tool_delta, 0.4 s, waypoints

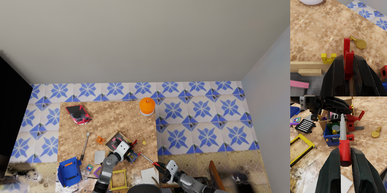R 73 1025 130, -79 34 52, 60 22 77, 10. L -54 1072 239, 58 50 64, 74 0 -67, 8. Camera 1146, 1 90 44, 100 -2 0

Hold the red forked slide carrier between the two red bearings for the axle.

R467508506505506533490 L500500500500500500492
